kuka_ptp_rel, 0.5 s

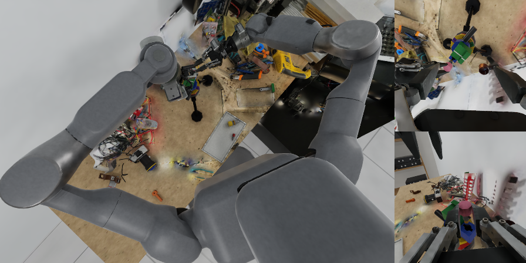R joints 35 49 -104 72 92 29 -62, 512 -37 261, -9 95 -29, 100 8 -2, 22. L joints -57 -56 78 -104 -8 -30 65, 456 36 330, 13 -21 -97, 9 98 -20, 87. Camera 172 95 1094, 11 -5 -99, -39 -92 0

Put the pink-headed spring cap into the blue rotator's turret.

R: PTP_REL {A1 -4.24, A2 -0.26, A3 4.63, A4 -2.38, A5 -2.00, A6 -0.08, A7 -1.53}
R: GRIP(0.0)
L: GRIP(87.8)
